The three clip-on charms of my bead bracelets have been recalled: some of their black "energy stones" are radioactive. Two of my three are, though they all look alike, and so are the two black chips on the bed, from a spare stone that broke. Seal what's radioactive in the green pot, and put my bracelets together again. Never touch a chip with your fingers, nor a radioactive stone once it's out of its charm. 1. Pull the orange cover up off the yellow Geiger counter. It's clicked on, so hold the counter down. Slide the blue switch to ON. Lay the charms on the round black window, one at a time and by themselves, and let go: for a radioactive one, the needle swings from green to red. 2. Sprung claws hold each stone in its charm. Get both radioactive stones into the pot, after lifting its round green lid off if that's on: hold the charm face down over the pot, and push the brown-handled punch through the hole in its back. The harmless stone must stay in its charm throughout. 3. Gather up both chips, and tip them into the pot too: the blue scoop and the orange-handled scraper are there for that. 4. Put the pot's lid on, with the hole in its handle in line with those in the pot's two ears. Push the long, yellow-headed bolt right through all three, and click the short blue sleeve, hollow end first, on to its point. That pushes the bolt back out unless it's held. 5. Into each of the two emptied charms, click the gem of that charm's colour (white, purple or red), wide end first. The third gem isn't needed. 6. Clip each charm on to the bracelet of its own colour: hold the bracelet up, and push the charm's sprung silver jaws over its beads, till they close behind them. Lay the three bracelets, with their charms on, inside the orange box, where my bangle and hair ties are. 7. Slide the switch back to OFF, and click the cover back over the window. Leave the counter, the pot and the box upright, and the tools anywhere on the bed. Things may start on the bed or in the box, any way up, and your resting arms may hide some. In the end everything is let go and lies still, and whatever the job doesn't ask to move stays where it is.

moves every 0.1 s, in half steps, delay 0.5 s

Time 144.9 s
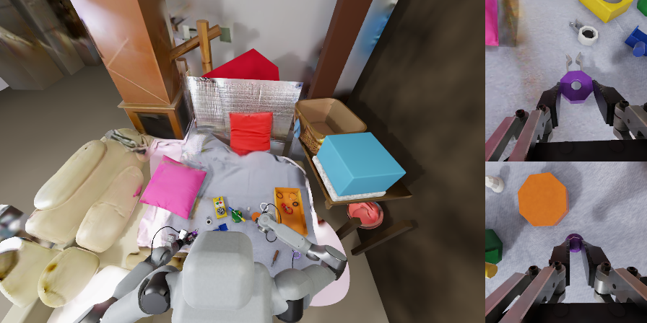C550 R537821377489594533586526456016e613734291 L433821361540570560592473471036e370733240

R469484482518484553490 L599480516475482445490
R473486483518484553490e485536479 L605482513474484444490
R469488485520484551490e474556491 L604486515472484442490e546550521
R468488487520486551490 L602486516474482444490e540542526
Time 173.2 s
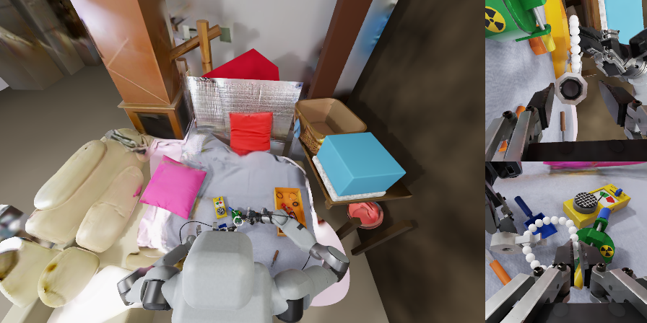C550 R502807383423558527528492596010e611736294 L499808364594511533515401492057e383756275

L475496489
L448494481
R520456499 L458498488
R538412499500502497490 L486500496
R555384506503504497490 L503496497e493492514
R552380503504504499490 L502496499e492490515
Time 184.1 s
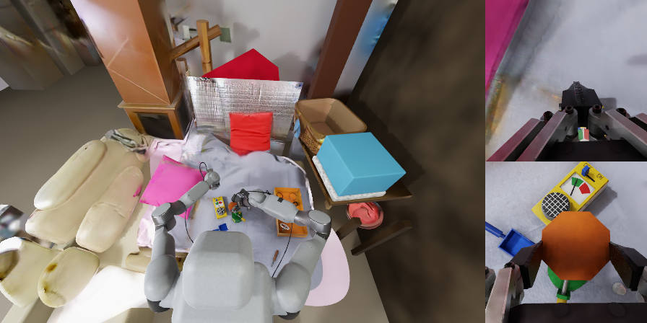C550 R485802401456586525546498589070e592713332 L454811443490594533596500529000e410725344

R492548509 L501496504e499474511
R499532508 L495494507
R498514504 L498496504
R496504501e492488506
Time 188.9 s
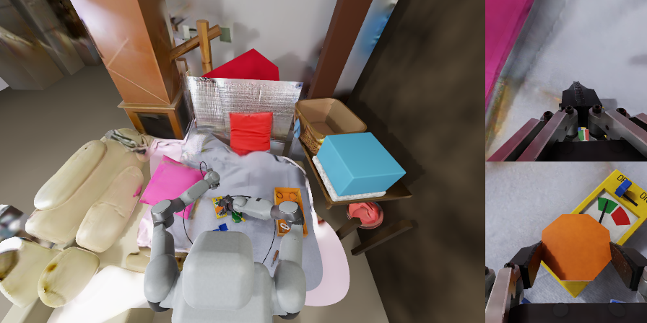C550 R464824405451583528546497589070e569714344 L454811444489593534596500530000e409720346

R511520491
R511514491
R509510492
R509510492
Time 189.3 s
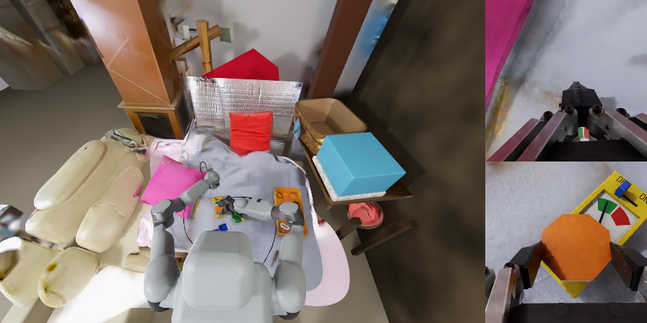C550 R464825405449581529546497589070e569715343 L454811444489593534596500530000e409720346

R509512492
R509512492
R509512492
R509512492
R509512492
R509510492
R508510494
R508510494
R508510494
R508510494
R508510494
R508510494
R506508495
R506508495
R506508495
R506508495
R506508495
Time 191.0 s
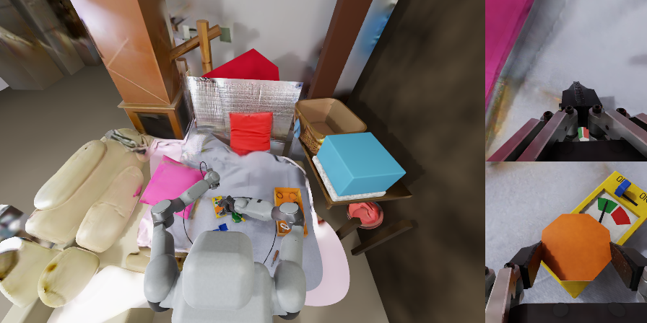C550 R464825405449581529546498589070e570716343 L454811444489593534596500530000e409720346

R506508495
R506508495
R506508495
R506508495
R505508496
R505506496
R505504496
R505504496499500498514
R505504496500500497512
R502502499500500500510
R490488506
R489486509
R491486511
R491486511
R492476509
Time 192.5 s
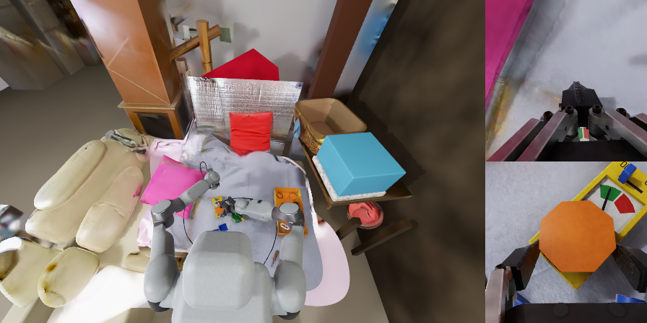C550 R466828403451583527546498589081e570716343 L454811444489593534596500530000e409720346

R492464506
R493456504
R493458504
R494474502
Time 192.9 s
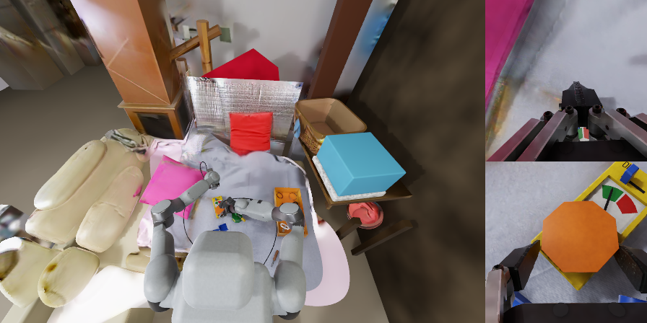C550 R466827403450582527546498589081e571715343 L454811444489593534596500530000e409720346

R497488503
hold
hold
hold
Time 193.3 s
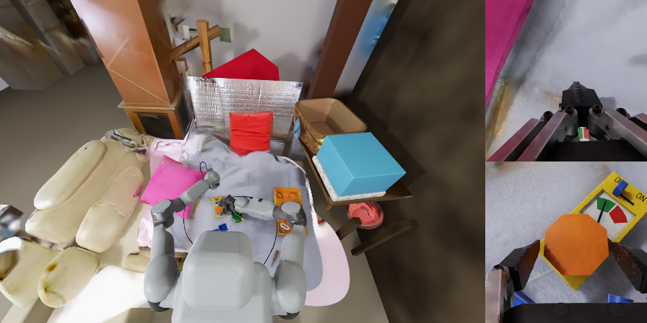C550 R465820404450582528546498589081e572713343 L454811444489593534596500530000e409720346

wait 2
R503492503500500500474
R505486503500500500474
R509488505502500499460
R509496505500500500468
R505500503500500500478
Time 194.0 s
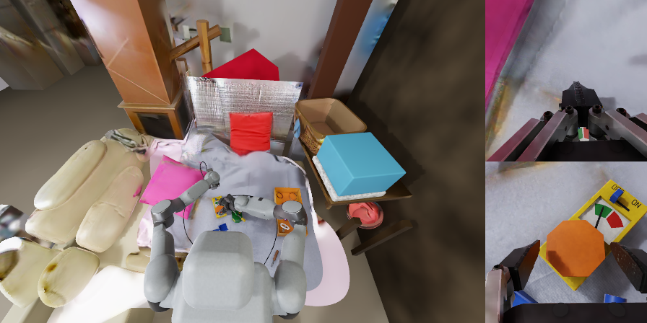C550 R465819404449582528546498589081e572712343 L454811444489593534596500530000e409720346

R504502502500500500492
R500508500
R501514502
R500516500
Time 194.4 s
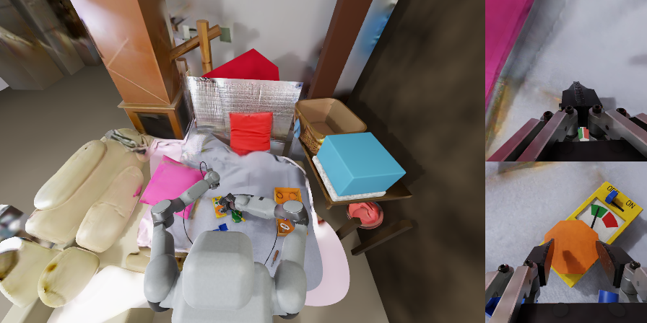C550 R466817405450582528546498589036e573711343 L454811444489593534596500530000e409720346

R497514497
R497512497
R497512497
R497514497
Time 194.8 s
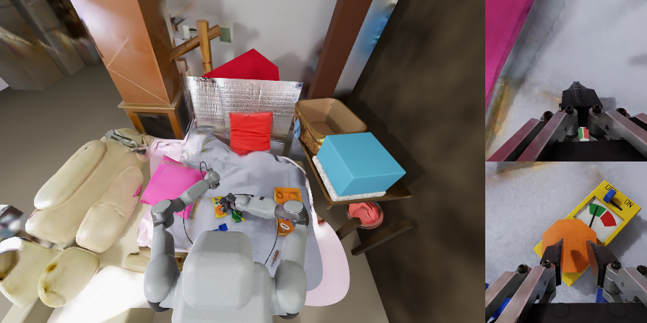C550 R467818406450582529546498589029e573711343 L454811444489593534596500530000e409720346

R497514497
R499510496
R500508497
R499490496
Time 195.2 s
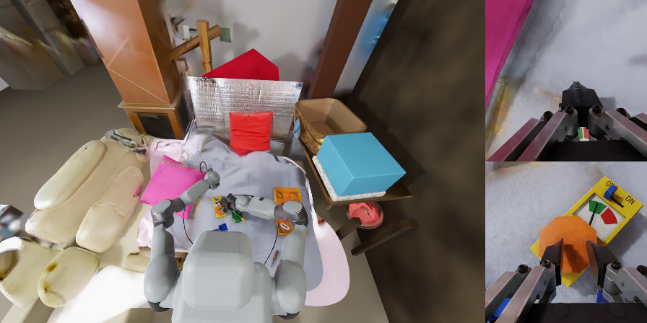C550 R467820406450582529547498588029e573712343 L454811444489593534596500530000e409720346

R500472494
R500458497
R498452504
R497470503
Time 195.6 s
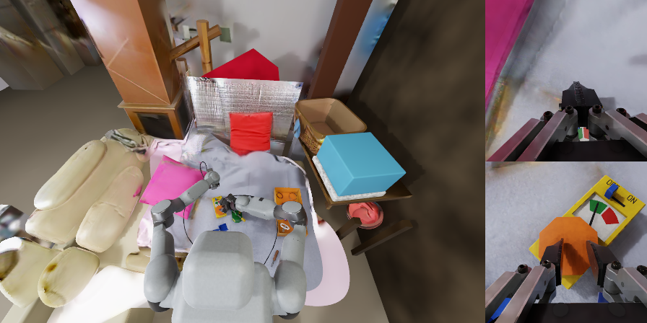C550 R466821406449581529546498589029e573712343 L454811444489593534596500530000e409720346

R497488500
hold
hold
hold
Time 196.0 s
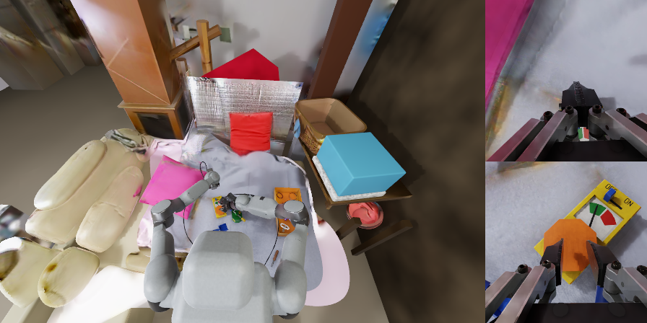C550 R467815405450582528546498589029e574710343 L454811444489593534596500530000e409720346

hold
R515478493500500500531 L495484497500500500540
R530454486500500500531 L489468493500500500540
R534438484500498500523 L488454495500500500538
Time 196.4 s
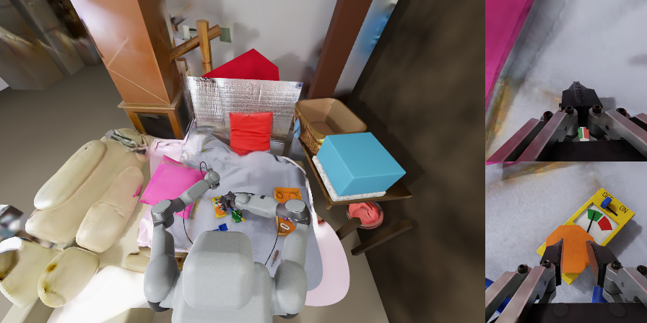C550 R466813405450582528546498589029e576708343 L454811444489593534596500530000e408720346

R529436481501498502506 L491454495500500500520
R527436480 L492454494500502500509
R532438479e537442485 L491456492e473468499
R517460489e516456494 L495472497e483474501
R506486498 L497486503
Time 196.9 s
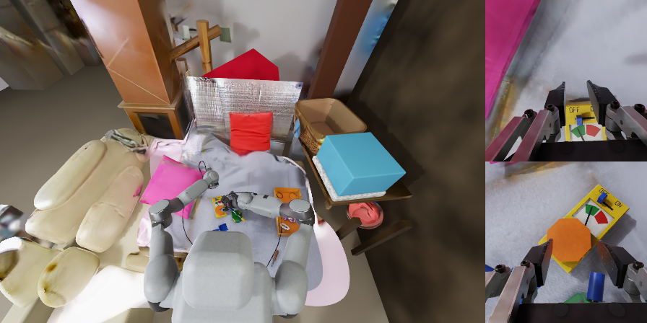C550 R472807403450582528546498589059e581704341 L451806443489594533595500530036e406718345

R499504496
R497502500
hold
hold
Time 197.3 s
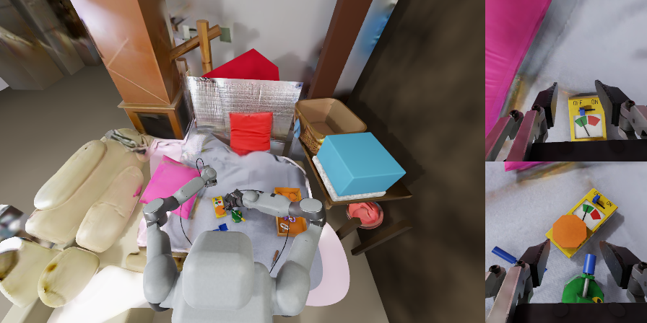C550 R477795400449581528546498589059e588696338 L450798442489594534595500530043e402715345

hold
hold
hold
hold
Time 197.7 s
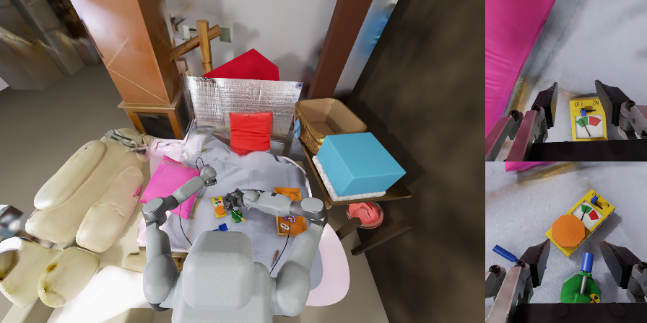C550 R478795400450582528546498589059e589694338 L449798442489594533595500530043e402714345

hold
hold
hold
hold
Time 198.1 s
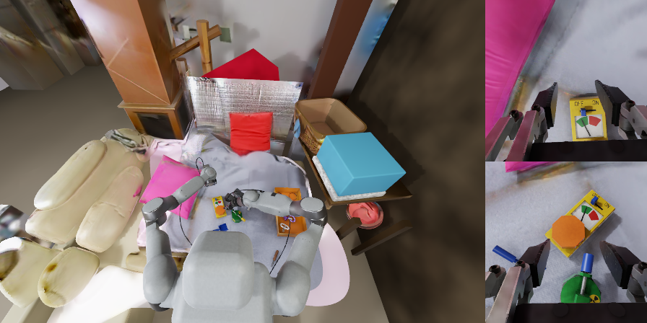C550 R477795400449581528546498589059e589694338 L450798442489594533596500530043e402714345

hold
hold
hold
hold
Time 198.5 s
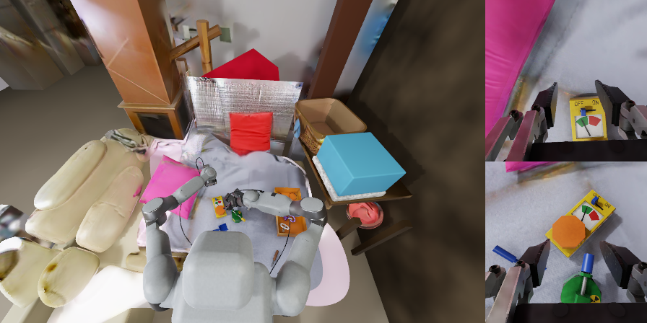C550 R477795400449581528546498589059e589694338 L450798442489594533596500530043e402714345

done
